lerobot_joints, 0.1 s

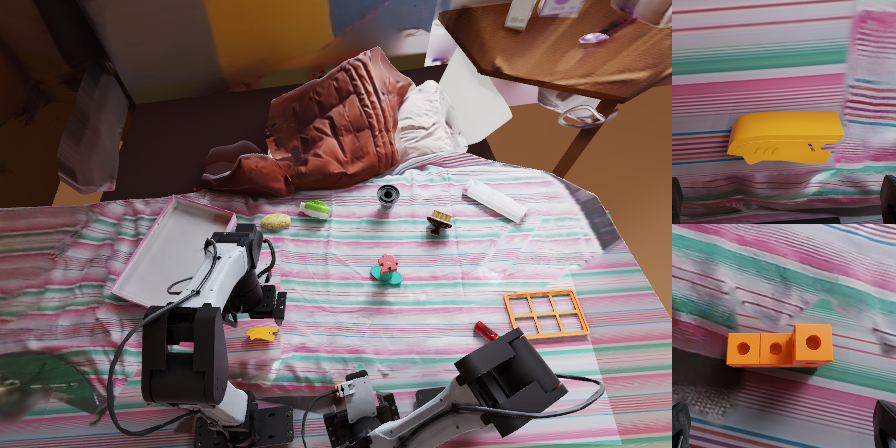R joints 111 91 46 -55 36 104, 18 -3 54, 60 9 -79, 18 -98 3, 90. L joints -8 92 58 -70 2 -2, 207 193 69, -24 -1 -97, -10 -99 3, 96. Camera -95 31 943, 52 -4 -85, -11 -99 -2
{"right_j1.pos": 111.4, "right_j2.pos": 90.9, "right_j3.pos": 46.0, "right_j4.pos": -54.9, "right_j5.pos": 36.3, "right_j6.pos": 104.1, "right_grip.pos": 92, "left_j1.pos": -8.3, "left_j2.pos": 92.3, "left_j3.pos": 58.3, "left_j4.pos": -69.6, "left_j5.pos": 2.5, "left_j6.pos": -1.8, "left_grip.pos": 98}

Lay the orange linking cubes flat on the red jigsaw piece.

{"right_j1.pos": 111.4, "right_j2.pos": 90.7, "right_j3.pos": 45.9, "right_j4.pos": -54.2, "right_j5.pos": 38.5, "right_j6.pos": 104.6, "right_grip.pos": 92, "left_j1.pos": -8.3, "left_j2.pos": 92.3, "left_j3.pos": 58.3, "left_j4.pos": -69.6, "left_j5.pos": 2.5, "left_j6.pos": -1.8, "left_grip.pos": 99}
